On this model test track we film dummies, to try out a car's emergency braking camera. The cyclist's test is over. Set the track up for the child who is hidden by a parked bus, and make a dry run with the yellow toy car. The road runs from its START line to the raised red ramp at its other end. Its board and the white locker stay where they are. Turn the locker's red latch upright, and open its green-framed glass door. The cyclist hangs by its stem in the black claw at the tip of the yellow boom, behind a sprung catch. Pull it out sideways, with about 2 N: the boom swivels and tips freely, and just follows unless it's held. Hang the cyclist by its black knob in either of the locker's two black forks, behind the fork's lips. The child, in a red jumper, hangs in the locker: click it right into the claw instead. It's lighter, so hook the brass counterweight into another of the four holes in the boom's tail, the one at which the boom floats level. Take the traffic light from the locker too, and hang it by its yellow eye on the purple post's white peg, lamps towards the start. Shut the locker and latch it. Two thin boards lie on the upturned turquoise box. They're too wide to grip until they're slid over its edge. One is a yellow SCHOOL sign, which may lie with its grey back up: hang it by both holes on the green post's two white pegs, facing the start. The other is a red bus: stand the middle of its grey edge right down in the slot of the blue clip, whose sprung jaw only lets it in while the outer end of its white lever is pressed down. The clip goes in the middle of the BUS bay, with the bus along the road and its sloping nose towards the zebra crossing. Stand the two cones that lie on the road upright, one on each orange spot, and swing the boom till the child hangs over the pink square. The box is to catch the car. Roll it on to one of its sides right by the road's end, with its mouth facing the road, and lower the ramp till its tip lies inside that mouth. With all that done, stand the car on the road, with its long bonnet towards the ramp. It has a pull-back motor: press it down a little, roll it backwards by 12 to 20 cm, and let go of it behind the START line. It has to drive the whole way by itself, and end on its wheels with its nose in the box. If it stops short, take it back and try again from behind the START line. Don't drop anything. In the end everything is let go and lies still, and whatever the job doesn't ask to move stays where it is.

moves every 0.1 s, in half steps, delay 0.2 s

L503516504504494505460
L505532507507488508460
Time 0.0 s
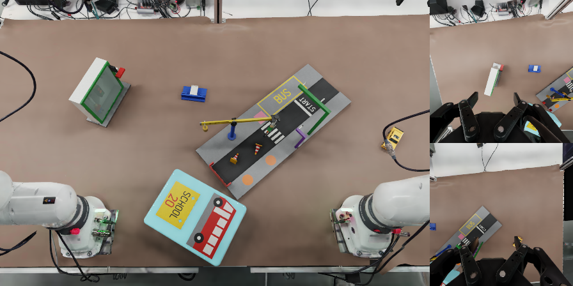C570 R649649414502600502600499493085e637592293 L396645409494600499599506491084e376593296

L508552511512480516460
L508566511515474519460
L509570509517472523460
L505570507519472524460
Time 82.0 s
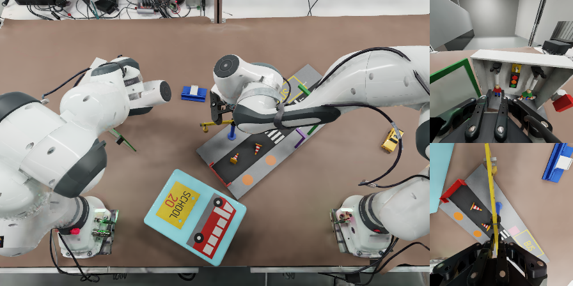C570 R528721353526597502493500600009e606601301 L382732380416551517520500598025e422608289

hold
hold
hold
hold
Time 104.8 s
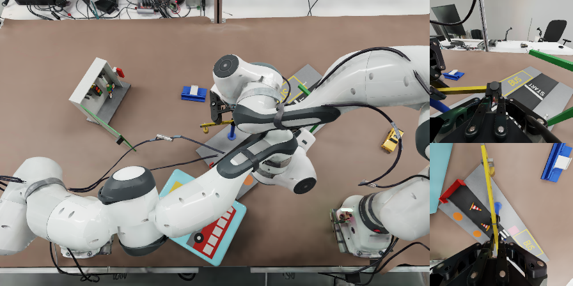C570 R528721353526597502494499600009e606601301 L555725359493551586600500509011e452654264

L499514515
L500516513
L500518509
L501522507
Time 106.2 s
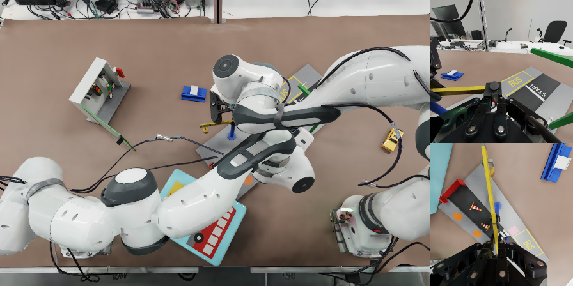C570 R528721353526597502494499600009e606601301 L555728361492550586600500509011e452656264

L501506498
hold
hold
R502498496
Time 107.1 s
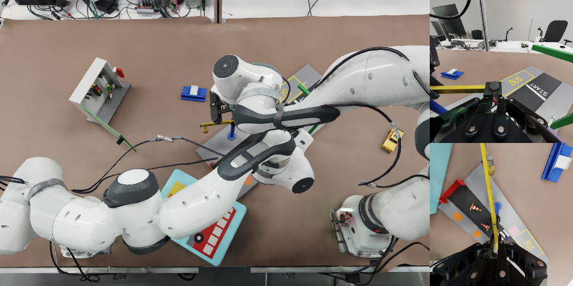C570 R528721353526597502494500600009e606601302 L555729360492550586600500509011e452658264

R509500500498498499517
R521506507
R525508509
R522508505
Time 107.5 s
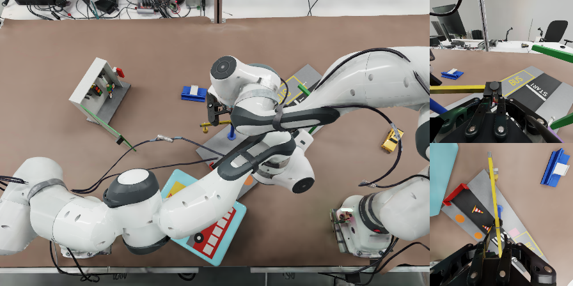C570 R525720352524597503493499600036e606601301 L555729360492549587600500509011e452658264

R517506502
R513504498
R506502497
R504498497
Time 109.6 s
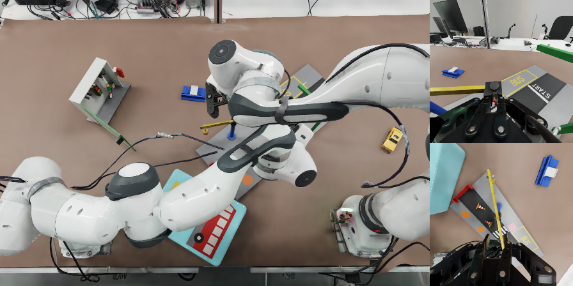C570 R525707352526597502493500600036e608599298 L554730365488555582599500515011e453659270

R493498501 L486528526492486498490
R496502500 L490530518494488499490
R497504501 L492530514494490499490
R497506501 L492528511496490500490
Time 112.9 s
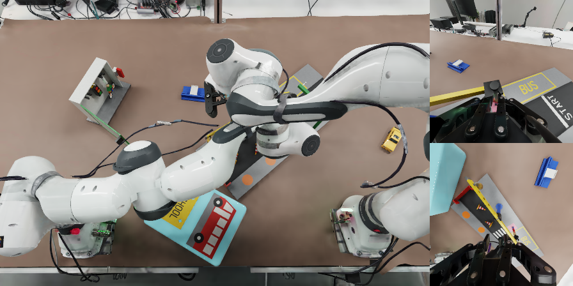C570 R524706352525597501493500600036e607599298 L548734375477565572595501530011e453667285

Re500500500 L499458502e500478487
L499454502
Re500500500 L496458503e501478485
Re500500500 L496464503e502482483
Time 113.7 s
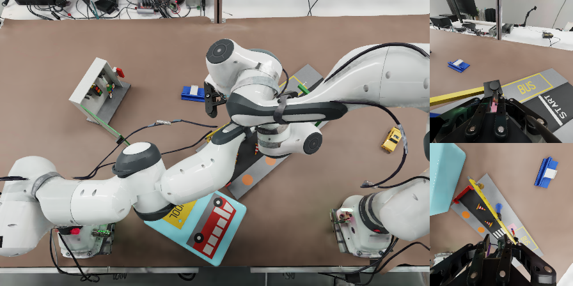C570 R524706352526597502493500600036e607599298 L549731374478566571595499530011e453666284

L492464507
L491464509
L491466509
L491468509
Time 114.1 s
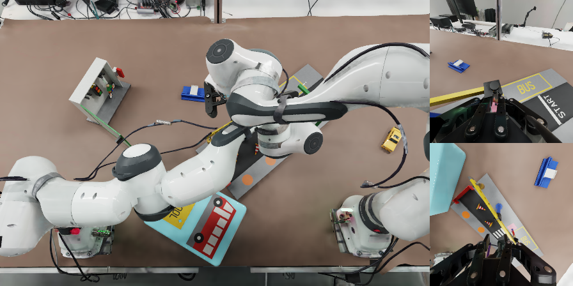C570 R524706352526597502493500600036e607599298 L549731374478566572595499530011e453666283

L491470509
L491470509
L493472505
L495478502
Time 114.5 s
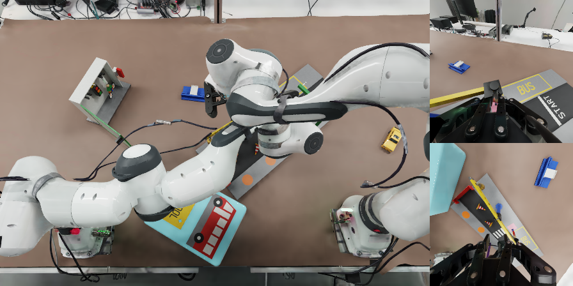C570 R524706352526597502493500600036e607599298 L549729375478565572596500530011e453666283

L496484500
L496488500
L497494501
hold
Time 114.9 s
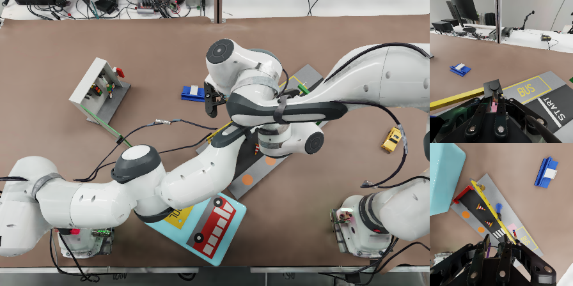C570 R524706352526597502493500600036e607599298 L548727375477565573596501529011e453665282

L498504499
L499504497
L499504497
L499504497
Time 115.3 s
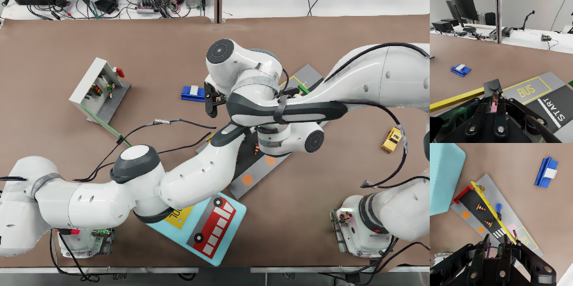C570 R524706352526597502493500600036e607599298 L548726376477565573596501529011e453664281

hold
hold
hold
hold
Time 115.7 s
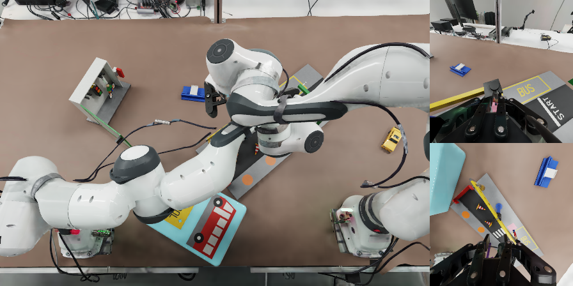C570 R524706352526597502493500600036e607599298 L548727375478565573596501529011e453664281

hold
L497498501501498498514
L499498502501498498513
L500498500501498498513
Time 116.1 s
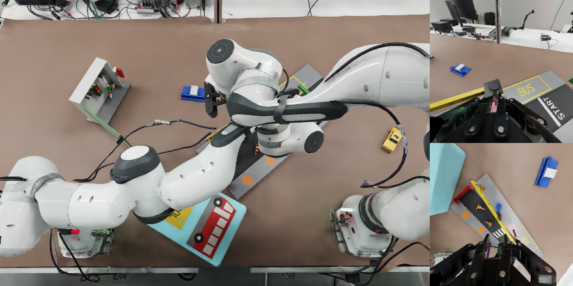C570 R524706352526597502493500600036e607599298 L548727375478565573596501529011e453664281

L500500500501498498507
hold
hold
hold
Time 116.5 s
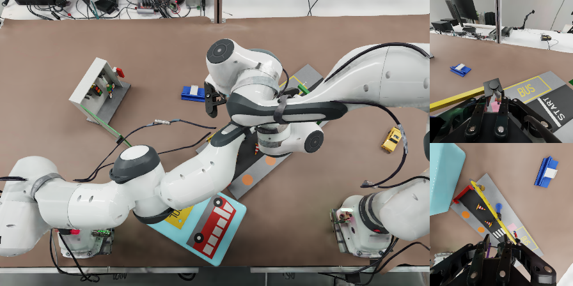C570 R524706352526597502493500600036e607599298 L548726375478565573596500529025e453663281

hold
hold
hold
hold
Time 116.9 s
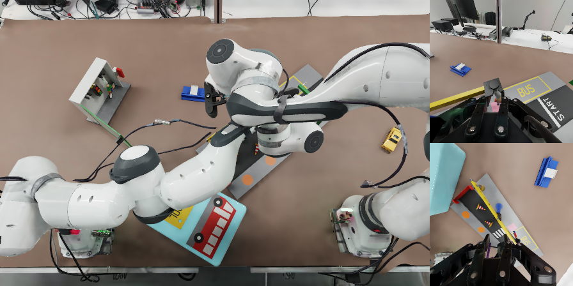C570 R524706352526597502493500600036e607599298 L548727375478565573596500530025e453663281

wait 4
L503500486
L509500471
L513496455
L515494447
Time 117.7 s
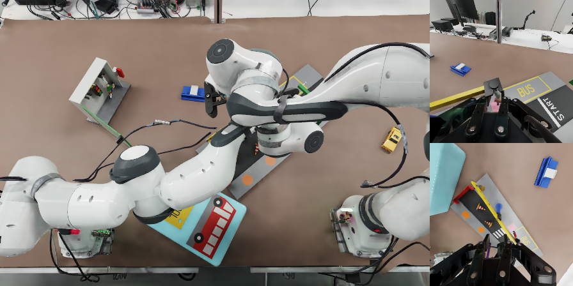C570 R524706352526597502493500600036e607599298 L548727375478565573596500530025e453663280

L516490450
L513490464
L510488473
L511488481
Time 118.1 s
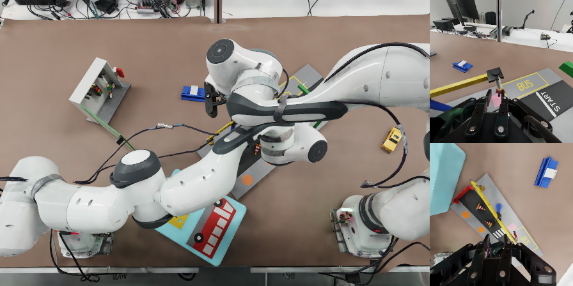C570 R524706352526597502493500600036e607599298 L550727367477565573596500530025e453663278

L510488482
L511488481
L511490479
L511492476
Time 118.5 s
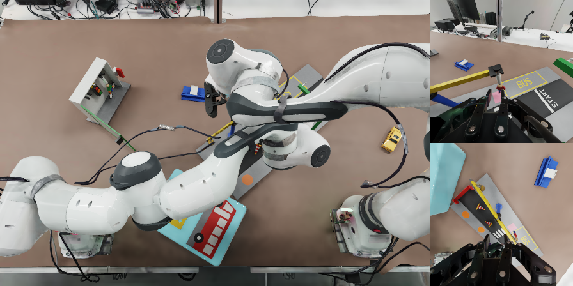C570 R524706352526597502493500600036e607599298 L551726364477565573595500530025e453663277

L510494478
L509494484
L507496490
L505496496
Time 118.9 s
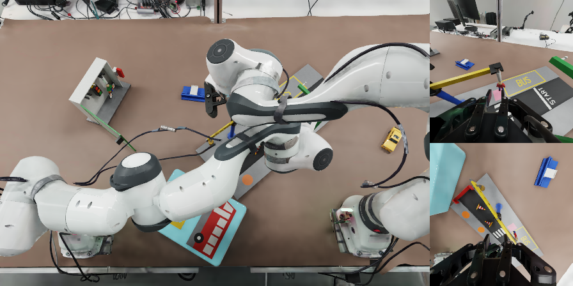C570 R524706352526597502493500600036e607599298 L552725362477565573595500530025e453663276

L505496498
L505498498
L505498498
L505498498
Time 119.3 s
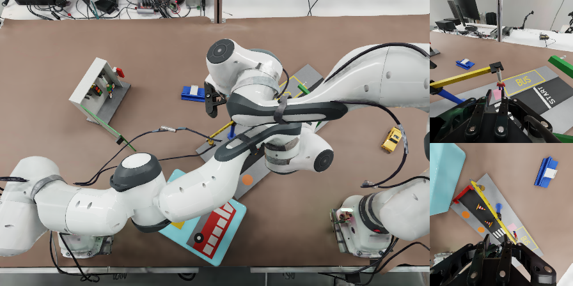C570 R524706352526597502493500600036e607599298 L552725361477565573595500530025e453663276

L506500501
L505502503
L504504505
L503506504
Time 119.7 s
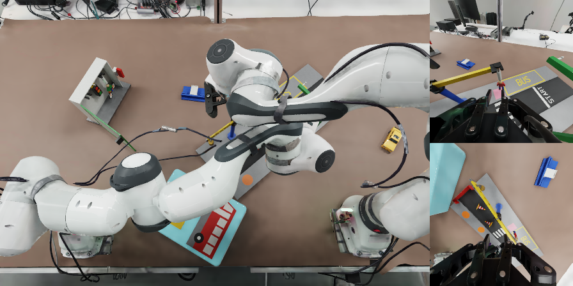C570 R524706352526597502493500600036e607599298 L552724361477565572595500530025e453664276

L501508503
L501506498
hold
hold
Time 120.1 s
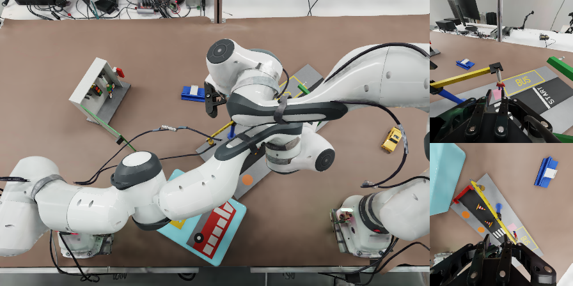C570 R524706352526597502493500600036e607599298 L552725361477565573595500530025e453664277

hold
hold
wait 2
R509484509498492504494 L499498502500500500511
R517466518497486510494 L499498502500500500511
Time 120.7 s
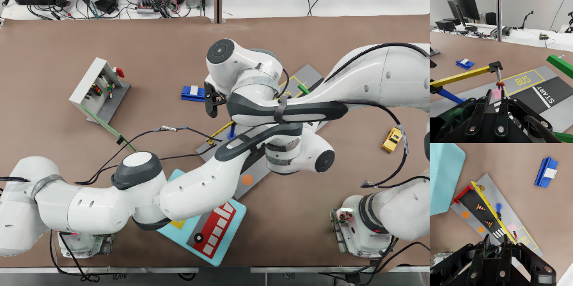C570 R524706352526597502493500600036e608599298 L553725361477565573595500530025e453665277

R528444531494476515494 L499498502500500500511
R538428534491470520500
R533438523492474519500
R532442520492476519500
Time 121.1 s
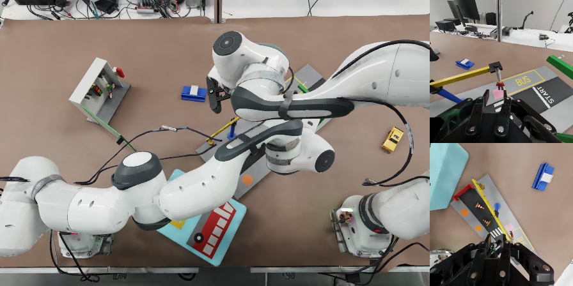C570 R527701357520598502483501598030e611597295 L553725361477565573595500530036e453665277

R530446516492474519500
R531446522490470522500
R534444530489468524500
R537448536487468527500
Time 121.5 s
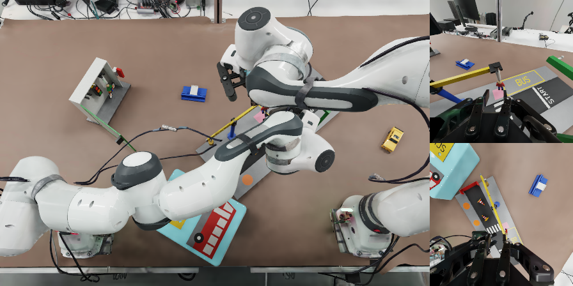C570 R532692362510599501469502595030e617593289 L553724361477565573595500530036e453665277

R537456536486470529500
R534472534485472528500
R528484531483474527500
R524498531481476526500 L495490497494508499500
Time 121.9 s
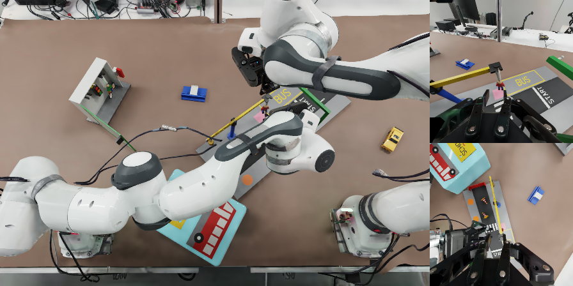C570 R538685368498600495454503589030e620591286 L553724361477565573595500530036e453664277

R522506530478476527500 L489478496489514499500
R520516531476476528500 L473460492479524500500
R518524530473478529500 L455446482471530503500
R512536532470478529500 L444444477469532503500
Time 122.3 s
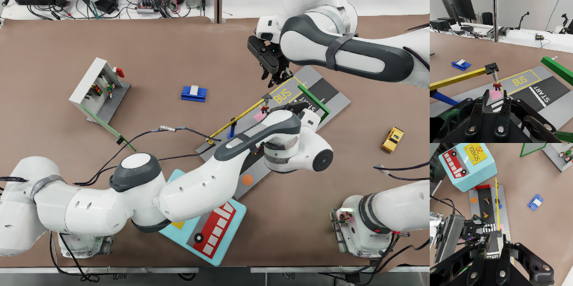C570 R544685373486598487444503583030e623591287 L555723363484565574597498523036e452658274

R508544536470480529500 L438452468466530504500
R506550540468478530500 L438464464466532504500
R503552545465478531500 L444474460466534504500
R500550546465480531500 L451482460469536503500
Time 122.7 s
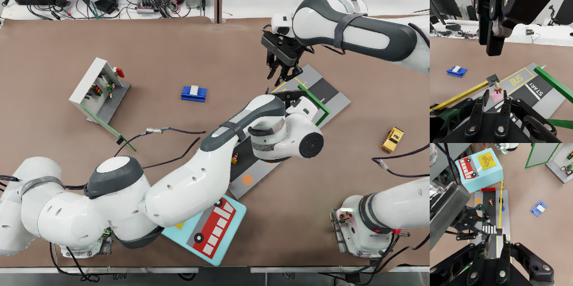C570 R550691376476594474436505576030e624593294 L550712364494573568600501507036e448641268

R497548546468482530500 L456484460469536503500
R497546546468482530500 L458484461470538504500
R497544544469482531500 L461484463472538505500
R498544545469482531500 L463486464472540505500
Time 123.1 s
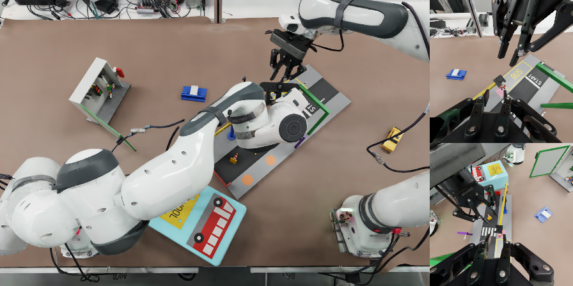C570 R554699381468585459429507570030e625599307 L544708362503580560599504490036e441627267

R500546546469482531500 L466486466473542504500
R501550548468482530500 L467488468475542504500
R503554549467482532500 L469490469476542503500
R503556549467482532500 L469490469477544505500
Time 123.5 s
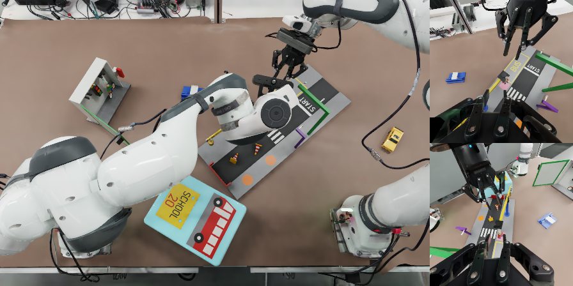C570 R557706385462575446422506563030e626608321 L539707360509586550596507471036e434617271

R502558547468482533500 L467492468477546505500
R492566527470484529500 L471490470479542505500
R479570509474486527500 L477488471482538504500
R471566495478488524500 L483486473484532500500
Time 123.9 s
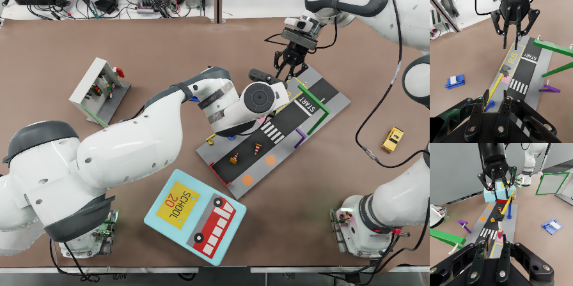C570 R561714390458562433417504555030e628621334 L533708359514591540587508452036e428611275

R471546491483490518500 L491486475488522498500
R471530486489492512500 L493486476489520499500
R472518485491496509500 L494486478489520499500
R474512481494496506500 L494486478489522499500
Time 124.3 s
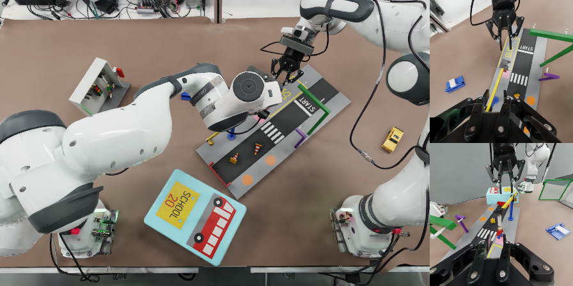C570 R559723388457553427414501552030e629630341 L530708358516593534581508442036e424608278

R475514479494498506500 L494486481489520499500
R477518479495498504500 L493484483490516497500
R481520481495498504500 L490484481490518497500
R483518486 L488484480489522499500
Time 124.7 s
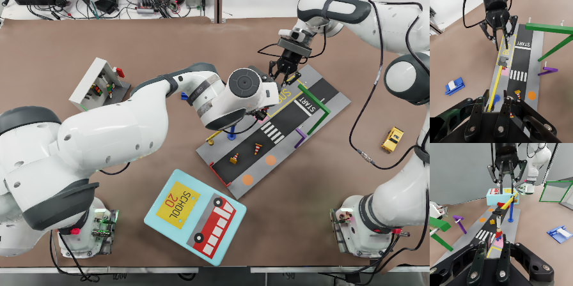C570 R557723387457552426414501551030e628632341 L529708357517594531576508435036e423607279

R483514489 L485484478488526498500
R484512491 L488482480489524499500
R484512491 L492480482490516497500
R484514491 L496480482493510496500
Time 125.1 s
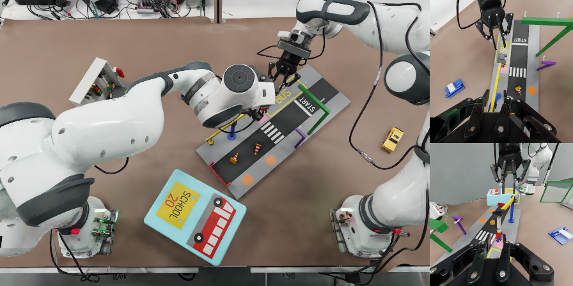C570 R557724386457552426414501550030e628632341 L527708357518595526569507428036e421606281

R488514493 L501482482493508496500
R490512497 L503484481493506496500
R496510500 L502484483493506496500
R501506503 L500484487495504497500
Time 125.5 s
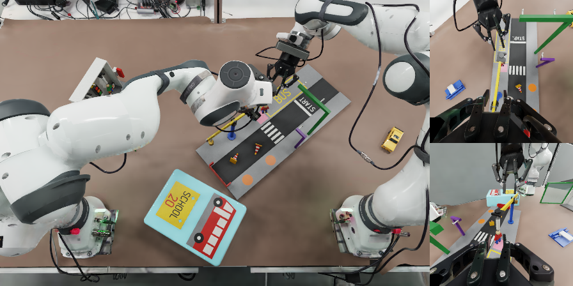C570 R555725384457550425413500550030e628632342 L526708356519595525567506426036e419605282

R503502506 L498488492
R503498506 L496494495
R502496505 L497500496
R500496504 L498504499
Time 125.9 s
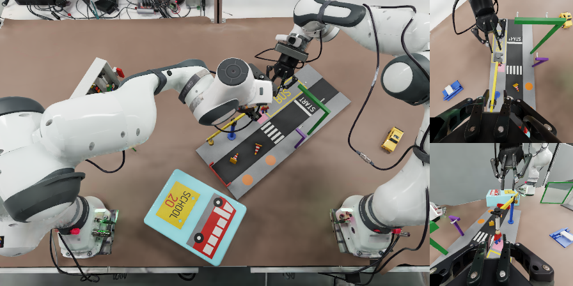C570 R555726384456550425414500550030e627633342 L527705355521595523566503425036e418604282

R498496504 L500504500
L502504501
hold
L503502504
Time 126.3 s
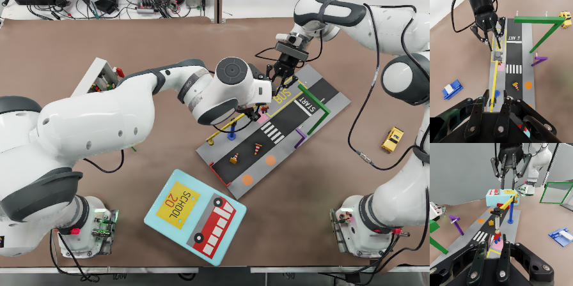C570 R555726385456550425414500550030e627633342 L526706354521595522566503425036e417604282

L503502504
L503502504
L503502504
L503502504
L503502504
L503502504
L503502504
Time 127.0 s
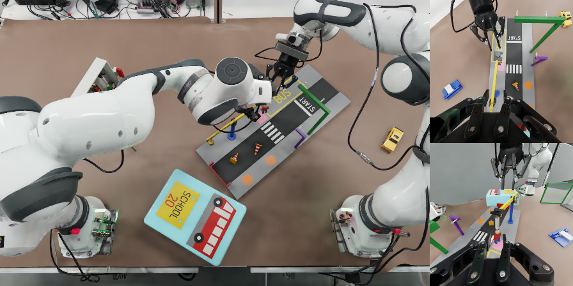C570 R555725385457550425413500550030e627633342 L526706354521595522566503424036e417604282

L493502501499512502500
L483502498497524501500
L473502495493534501500
L465500493492538498500
L459494487493538496500
L458488482493538496500
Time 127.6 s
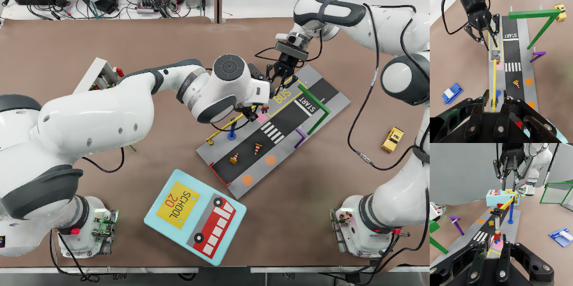C570 R555726385457550425413500550030e627633342 L524708355523596517554502416036e416603284

L458484477495538493500
L459482475495538493500
L459484475494538490500
L458486477495538488500
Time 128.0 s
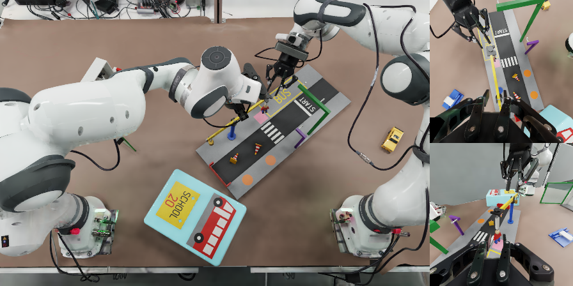C570 R555726385457550425413500550030e627633342 L520708354526596509537499407036e413601286

L457488479496540486500
L454488480499540486500
L456488481501538482500
L457486479501538482500
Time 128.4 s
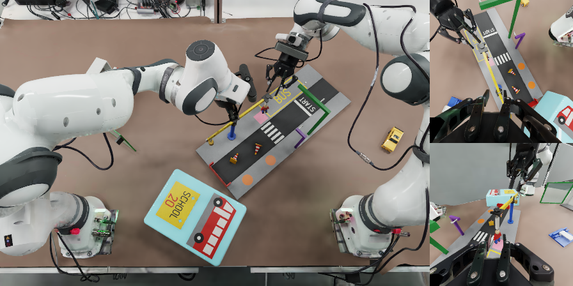C570 R555726385457550425413500550030e627633342 L515707353532595500516495401036e408599288

L459486480502536480500
L459486482502534480500
L458488482501536478500
L453488481501540478500
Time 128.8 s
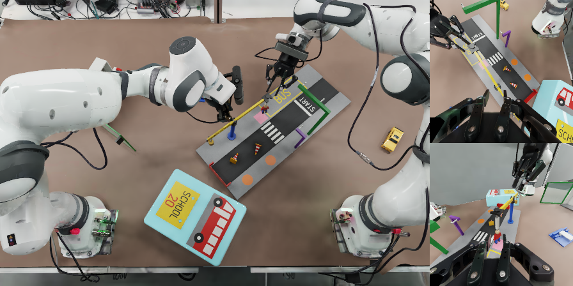C570 R555726385457550425413500550030e627633342 L510707351541591491494493400036e403597289

L451488480500540479500
L452488479499538481500
L457488479499536481500
L460490478497534480500
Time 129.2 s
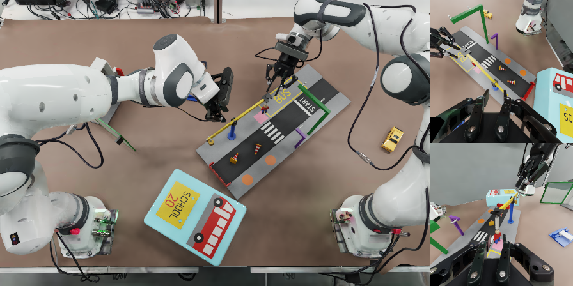C570 R555726385457550425413500550030e627633342 L505707351547587483475495403036e400596289

L461496479495534479500
L460500478495534479500
L460504481493532480500
L463508484492530482500
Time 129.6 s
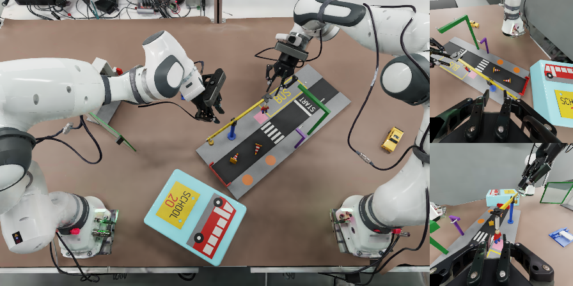C570 R555726385457550425413500550030e627633342 L501708349552581472457497410036e398596291

L464516487490530481500
L466528491488530480500
L466540495485530481500
L469546499483530482500
